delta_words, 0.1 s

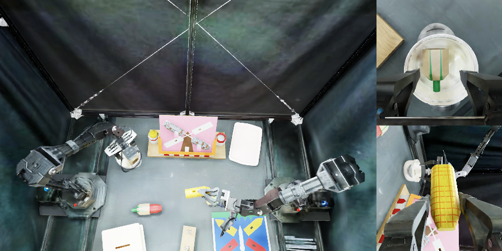R 77 1012 198, -96 15 25, -14 -99 7, 38. L -255 1168 410, 16 97 -19, -73 -1 -69, 55. Camera 1244, 2 90 43, 100 -3 0

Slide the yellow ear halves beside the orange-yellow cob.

R right 0 close 38 L right 4 up 46 away 3 tipaway 1 tipright 1 open 1
